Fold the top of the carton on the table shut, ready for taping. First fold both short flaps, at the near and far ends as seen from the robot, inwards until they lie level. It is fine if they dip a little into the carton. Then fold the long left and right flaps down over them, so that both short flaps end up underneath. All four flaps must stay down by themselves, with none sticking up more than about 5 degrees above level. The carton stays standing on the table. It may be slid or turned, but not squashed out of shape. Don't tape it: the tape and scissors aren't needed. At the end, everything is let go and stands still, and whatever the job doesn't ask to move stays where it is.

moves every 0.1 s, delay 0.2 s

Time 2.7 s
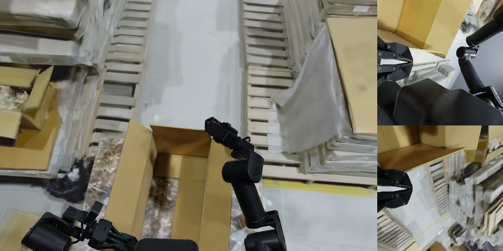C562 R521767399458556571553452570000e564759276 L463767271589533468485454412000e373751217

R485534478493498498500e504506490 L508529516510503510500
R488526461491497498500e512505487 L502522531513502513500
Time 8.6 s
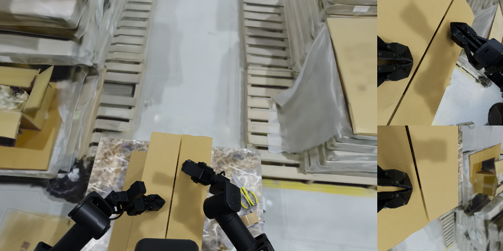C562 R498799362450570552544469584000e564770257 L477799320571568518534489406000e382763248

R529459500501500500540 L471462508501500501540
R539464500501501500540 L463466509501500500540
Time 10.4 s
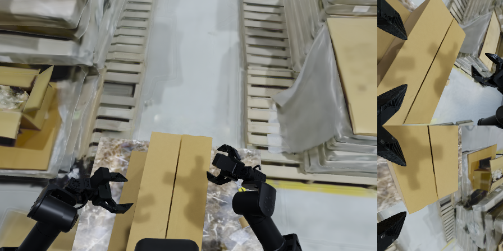C562 R523775359450569552543468584095e581762256 L451775324571568518533490406095e370751246

hold
hold
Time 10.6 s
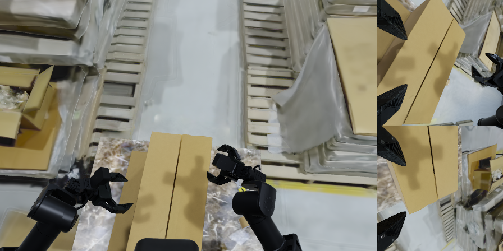C562 R523775359450569552543468584095e581762256 L451775324571568518533490406095e370751246

hold
hold
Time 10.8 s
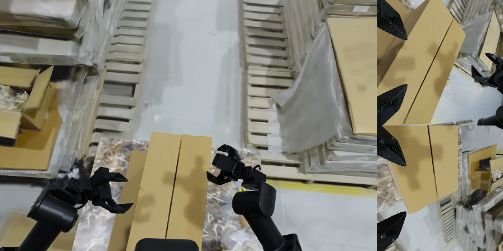C562 R523775359450569552543468584095e581762256 L451775324571568518533490406095e370751246

done
